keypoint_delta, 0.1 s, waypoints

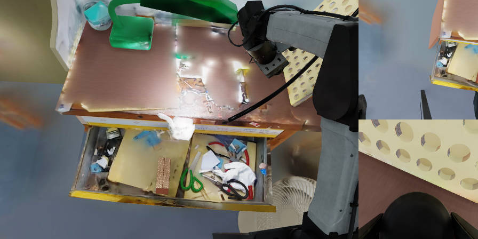R 334 503 470, 65 71 27, 39 -1 -92, 58. L -385 237 157, -5 88 47, 99 -1 12, 98. Camera 545, 6 89 46, 100 -7 0

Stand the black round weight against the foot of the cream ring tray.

R510509500514500464483502538 L500500500
